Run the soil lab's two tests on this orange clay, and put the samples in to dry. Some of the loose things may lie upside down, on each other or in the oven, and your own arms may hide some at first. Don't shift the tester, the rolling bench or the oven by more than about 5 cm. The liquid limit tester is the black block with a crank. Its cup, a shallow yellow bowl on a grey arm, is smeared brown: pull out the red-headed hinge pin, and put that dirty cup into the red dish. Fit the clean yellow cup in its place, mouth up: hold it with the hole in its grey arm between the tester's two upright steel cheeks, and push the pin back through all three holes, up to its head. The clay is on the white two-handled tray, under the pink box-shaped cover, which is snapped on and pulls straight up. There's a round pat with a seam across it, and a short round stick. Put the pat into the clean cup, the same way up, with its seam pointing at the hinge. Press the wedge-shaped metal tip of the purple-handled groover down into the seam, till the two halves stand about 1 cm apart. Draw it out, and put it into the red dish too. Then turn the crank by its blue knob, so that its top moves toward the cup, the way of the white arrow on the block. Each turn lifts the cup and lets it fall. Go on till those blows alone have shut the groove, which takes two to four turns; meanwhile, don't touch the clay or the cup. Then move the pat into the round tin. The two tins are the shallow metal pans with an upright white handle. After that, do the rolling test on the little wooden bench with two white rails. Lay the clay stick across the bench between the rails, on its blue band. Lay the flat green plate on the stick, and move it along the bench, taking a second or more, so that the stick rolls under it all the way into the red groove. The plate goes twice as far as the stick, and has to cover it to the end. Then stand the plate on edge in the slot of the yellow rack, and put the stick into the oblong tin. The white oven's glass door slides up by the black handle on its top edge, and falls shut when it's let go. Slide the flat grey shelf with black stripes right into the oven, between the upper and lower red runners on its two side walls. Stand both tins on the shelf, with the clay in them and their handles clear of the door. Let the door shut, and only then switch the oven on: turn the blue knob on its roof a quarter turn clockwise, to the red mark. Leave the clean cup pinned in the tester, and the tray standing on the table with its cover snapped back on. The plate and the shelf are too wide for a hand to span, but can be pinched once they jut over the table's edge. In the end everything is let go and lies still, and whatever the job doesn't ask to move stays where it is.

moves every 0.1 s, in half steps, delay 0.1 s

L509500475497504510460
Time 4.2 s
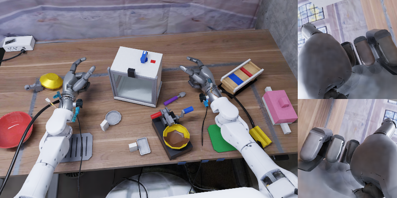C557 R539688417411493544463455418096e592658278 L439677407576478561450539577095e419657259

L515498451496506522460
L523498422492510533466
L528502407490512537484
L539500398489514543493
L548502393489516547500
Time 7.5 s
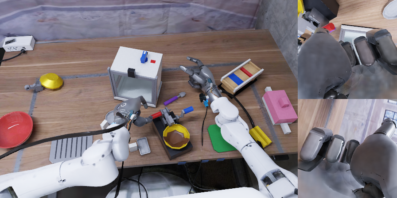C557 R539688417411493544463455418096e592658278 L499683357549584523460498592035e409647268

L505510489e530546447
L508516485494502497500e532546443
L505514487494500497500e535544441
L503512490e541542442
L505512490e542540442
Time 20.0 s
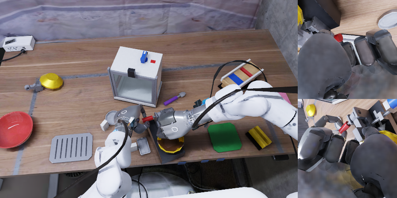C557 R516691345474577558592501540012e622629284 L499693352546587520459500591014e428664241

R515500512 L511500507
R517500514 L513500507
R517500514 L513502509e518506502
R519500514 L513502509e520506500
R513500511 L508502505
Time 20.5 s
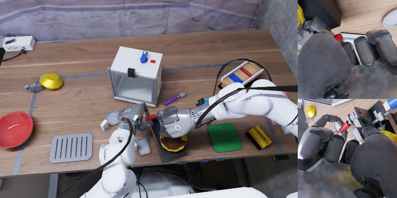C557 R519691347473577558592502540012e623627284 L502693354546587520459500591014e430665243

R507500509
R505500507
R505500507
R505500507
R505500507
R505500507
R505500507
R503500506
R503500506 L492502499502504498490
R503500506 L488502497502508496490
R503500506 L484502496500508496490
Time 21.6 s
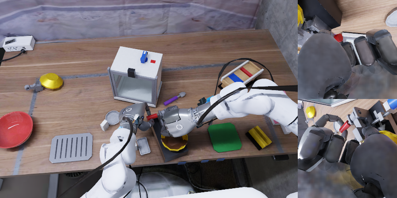C557 R519691347473577558592501540012e624626284 L502693355547586520461500592014e431665242

R503500506 L482502498500502500490
R503500506 L482502498
R505500507 L484504498500494504490
R505500507 L482506500500492504490
R507500509 L478506502500492502490
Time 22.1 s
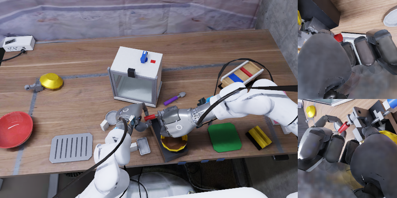C557 R519691347473577558592502540012e624627284 L500693354548586520462500592014e428664240

R504500504 L485498494500498498490
L483494486
L481492488
L489494493
L490498497
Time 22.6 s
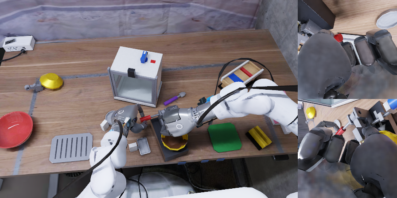C557 R520691348474577559592501540012e624627284 L496692352548585521460500592014e426664237

L488500497
L488500497
L489500495
L489500493
L489500493
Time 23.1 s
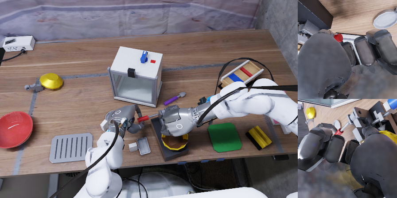C557 R520691348474577559592501540012e624626284 L494692352548585521460500592014e424663236

L494500495
hold
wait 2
R500500500500500500527 L481506492500498502490
R500500500500500500527 L462510484
R500500500500500500518 L440526477498494500490
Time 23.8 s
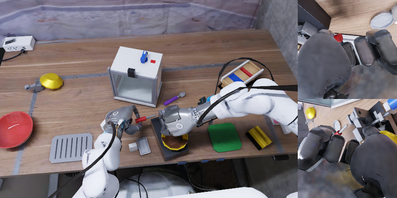C557 R521690349475576560592500539030e624626284 L490692350547585521459500591013e422661231

R495502489 L429538472498490500490
R503480472 L413554464498486500490
R511456457 L406562458498484500490
R520448468489508505500 L406566456498484500490
R526452485481516510500 L414566456498486500490
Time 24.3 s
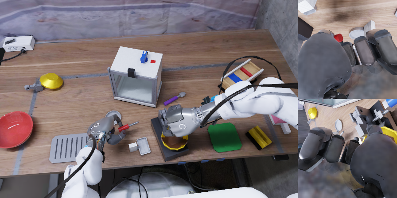C557 R522685345474577558592502538032e626623282 L473701345547584527451499587013e417657218

R529466513472524513500 L439566467496492502490
R527480531466530516500e493512507 L460568478496494502490
R524484541462532518500e487516513 L483552490
R524482543462532520500 L492540495
R523484545464532518500 L500520498
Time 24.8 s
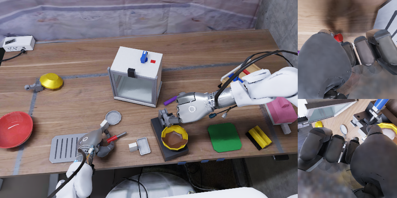C557 R528677349475588541597522513032e627621282 L462714340545585529446500584013e417653209

R524488541462532518500 L502510498
R522488539462532518500 L502502500500500500525
R524488541462532518500 L500502500500500500525
R522488539462530520500 L500500500500500500518
R522488539462530520500e498486516
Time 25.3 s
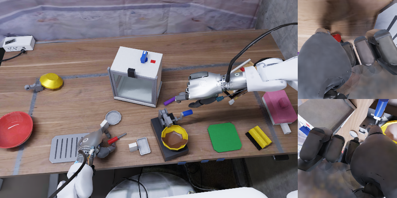C557 R534672360469593519590535476032e625621286 L462715340545585529446500584031e417653209

R522490539462532518500e501486512
R526492539462532516500
R522494535464528516500
R523494533466528514500
R517494528472524513500
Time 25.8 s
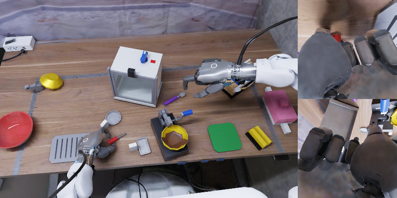C557 R540668370455589498571535439032e625619289 L462715340545585529446500584033e417653209

R514496522477518512500
R507502511487510507500
R502504502
R496502496
R496502496
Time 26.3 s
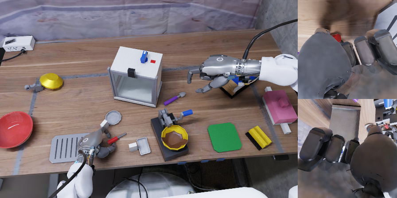C557 R542667373450586494564532430032e625619289 L462715340545585529446500584033e417653209

R496502496
R496504496
R496504496
R496502498
R496502498
R496502498
R496502498
R496502498
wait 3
L489478491
L476454483
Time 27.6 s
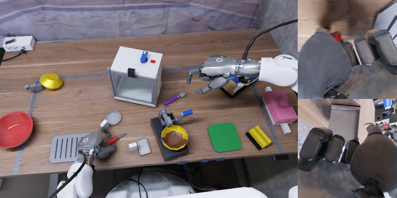C557 R542667373450586493564532430032e625619289 L462715339545585528446501584033e416653209

L471428489504508504500
L479418492505516507500
L513426505507532511500
L540440516507544513500
L554448526508550515500
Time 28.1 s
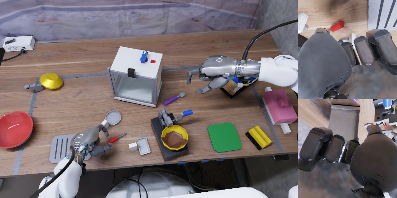C557 R542668373450586493564532430032e625619289 L463702335547586520461500592033e407645209

L551446532510548515500
L553450532510548515500
L557450534510548515500
L556450536510548515500
L556448538511548513500
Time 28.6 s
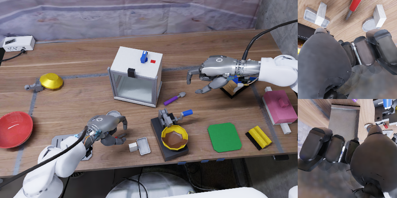C557 R542668373450586493564532430032e625619289 L479693338543590503504495600033e397642227

L556446540511548513500
L558444542511548513500
L560442545511548513500
L563442545511548511500
L565440545511548509500
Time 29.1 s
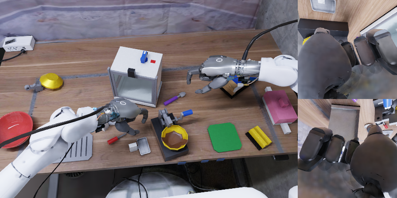C557 R542668373450586493564532430032e625619289 L494684342530595488547496588033e398641253

L568440544511548509500
L568440542511548511500
L570442540511548511500
L568446538511546509500
L565452535509542507500
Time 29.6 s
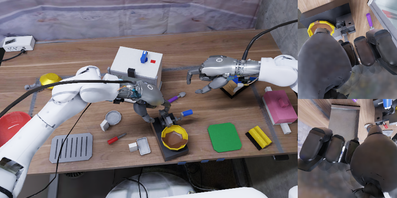C557 R542668373450586493564532430032e625619289 L510675347514597482579499561033e409638282

L552474526507532507500
L540494518506522505500
L521500510504512502500
L509496509
L503494508
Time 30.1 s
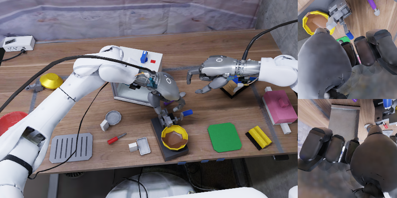C557 R542668373450586493564532430032e625619289 L519672349506598483591502542033e421632297

L503496506
L501496506
L501494506
L504494504
L504494504
L504496504
L502496504
L502494504
L503494506
L503494506
L502496504
L502496504
L502496504
L502496504
L504496504
L504496504
L502496504
L502496504
L502496504
L502496502
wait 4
L502516498
L502534496
L503552488498502498500
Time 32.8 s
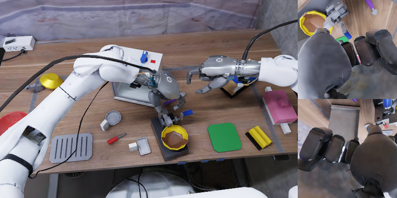C557 R542668373450586493564532430032e625619289 L519673351506599485590501543033e421632297

L504564486
L504564484
L506558485498502500500
L505546487
L503538488498502500500
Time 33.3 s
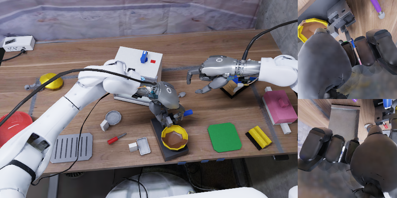C557 R542668373450586493564532430032e625619289 L520686349507599485591500541033e422636294

L501522492498502500465
L501510494498502500465
L500504498498500500491
L500502500498500500491
L500502500500500500491
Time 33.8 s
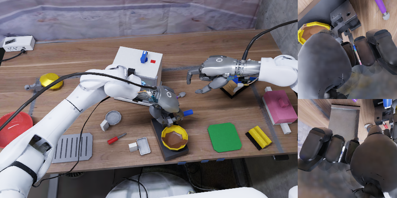C557 R542668373450586493564532430032e625619289 L520689348507598484592500540012e423637294

hold
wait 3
L500500498500502498491
L498500498500506498491
L496496498500510498491
L494494499500510498491
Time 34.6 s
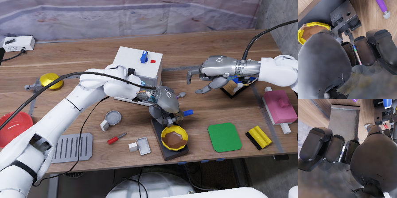C557 R542668373450586493564532430032e625619289 L520689347508599485593499537012e423636295

L496484502500508498491
L498476502498506498491
L500458502
L500446502
L476442501502490500491
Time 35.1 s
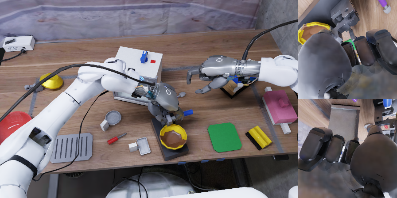C557 R542668373450586493564532430032e625619289 L520683347508598483594498533012e422634296

L448446500502480502491
L404470496502466502491
L378492493502456504491
L359510487499452506491
L359514483500452504491
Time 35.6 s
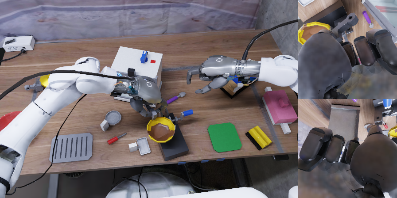C557 R542668373450586493564532430032e625619289 L502674348511599488583498556012e405632283

L359516483500450504491
L357518480497450506491
L357520478497450508491
L357522478497450508491
L360522477497452508491
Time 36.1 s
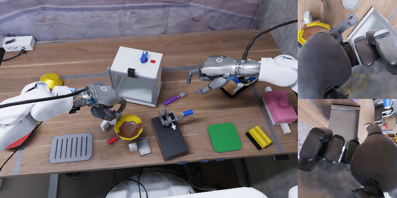C557 R542668373450586493564532430032e625619289 L469675347513599494551498586012e386622254

L358526474495452510491e479412401
L356530472495452511491e506506394
L354528470494446503491e521578378
L328526473496434502491e532594369
L322526471496432500491e535578383
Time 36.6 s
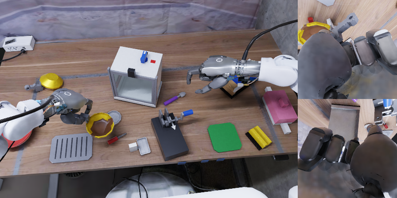C557 R542668373450586493564532430032e625619289 L439677346509600499516499599012e382612234

L352520472496440500491
L371514482498448500491
L373508488500450502491
L371510488500450502491
L370510490502450502491e516524486
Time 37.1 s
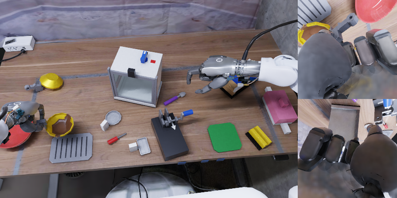C557 R542668373450586493564532430032e625619289 L402680342506600502466500594012e388623217

L368510490502450502491e512524497
L372512492500450502491
L372514494500450504491
L386526498500456504491
L398536499502462502491
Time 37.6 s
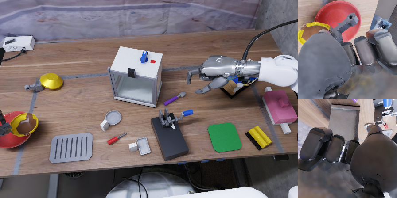C557 R542668373450586493564532430032e625619289 L366684340501600505427498568012e390628218

L437552501502478502491
L470562501500490500491
L496558500
L500546500
L502522502
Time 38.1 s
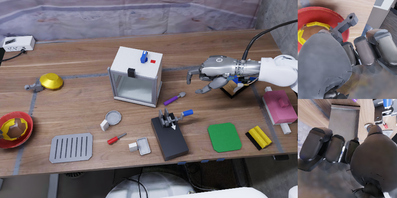C557 R542668373450586493564532430032e625619289 L357696340500600505420497560012e391632221

L500508500
L500502500500500500521
L500502500500500500521e506508501
L500502500500500500514
hold
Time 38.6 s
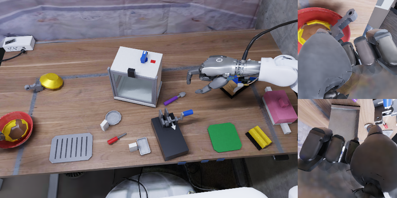C557 R542668373450586493564532430032e625619289 L358698340500600505420497560026e392633221

hold
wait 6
L500474500
L500448498
L502428518500502502507
L506426535498506504507
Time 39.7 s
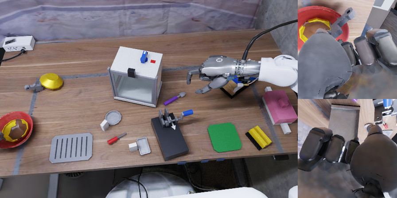C557 R542668373450586493564532430032e625619289 L358691340501600504420498560029e390631225

L516446578497514508500
L522468611495518510500
L526486628493520509500
L524480633495520510500
L523478635495518510500
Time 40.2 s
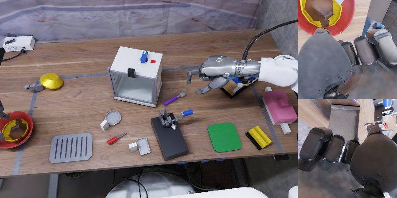C557 R542668373450586493564532430033e625619289 L363687359496600498428498569032e387626241

L523480639495518510500
L531484640497518506500
L533486638497518506500
L531488626495518506500
L530492616496516504500
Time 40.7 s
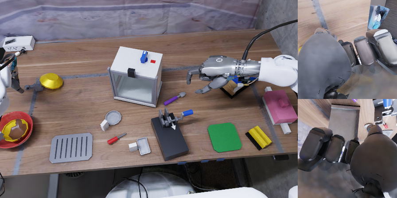C557 R542668373450586493564532430033e625619289 L368687389487599492440498580032e393628270

L519500589498510504500
L513512564498508502500
L507510531
L503502512
L500496504
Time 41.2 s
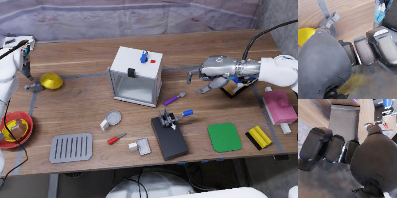C557 R542668373450586493564532430033e625619289 L372689404485598491446500584032e402625286

hold
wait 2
L498514498
L498528498502498500500
L497544494
L497552492498496500500
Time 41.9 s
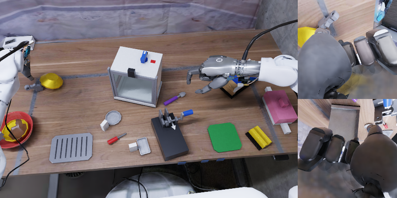C557 R542668373450586493564532430033e625619289 L371691405484598492446498584032e402626287

L493556489
L495556491498496500500
L495550491
L499544494500496500500
L499536494
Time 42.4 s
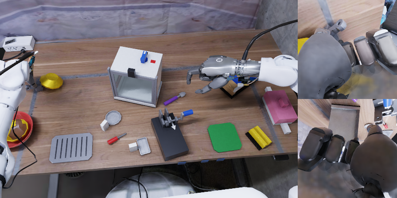C557 R542668373450586493564532430033e625619289 L370703404484598491444499583032e406629288

L499532494
L498520496498498500466
L498508498498500500466
L500500500500500500491
L500500500500500500491
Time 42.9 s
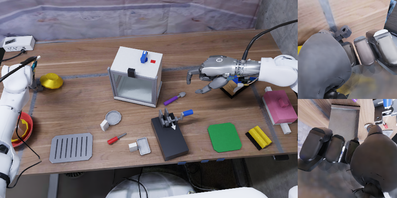C557 R542668373450586493564532430033e625619289 L370708403485598490443499582012e407630288

L500500500500500500491
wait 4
L498490500
L498478500
L500464498
L500456498
L505452494
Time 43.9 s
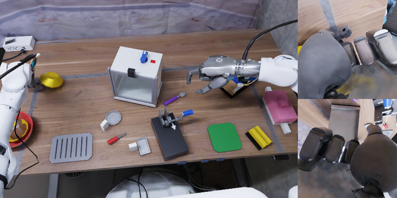C557 R542668373450586493564532430033e625619289 L371704402485598490443500582012e406630287

L511450489
L515452488
L513456487
L505474492
L498488498
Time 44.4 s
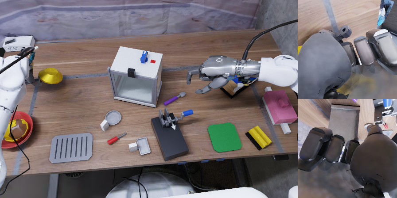C557 R542668373450586493564532430033e625619289 L374694400485598490443500582012e402629283

L496496500
L496496500
L496496500
L496496500
L496496500
L494496501
L494494501
L496496502
L496496502
L496496502
L496496502
L496496502
L498496500
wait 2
